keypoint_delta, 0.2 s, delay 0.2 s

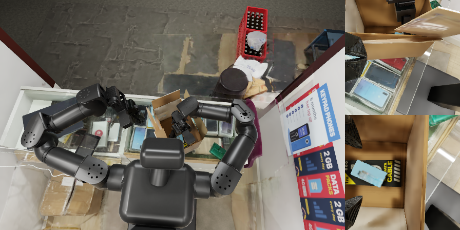R 67 1198 336, 8 99 -11, -86 2 -50, 82. L -152 996 370, 36 93 -10, -88 31 -36, 0. Camera 1289, 1 93 38, 100 -1 0

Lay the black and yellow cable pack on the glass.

R499544501497499495505499500 L500500500500500500500500500
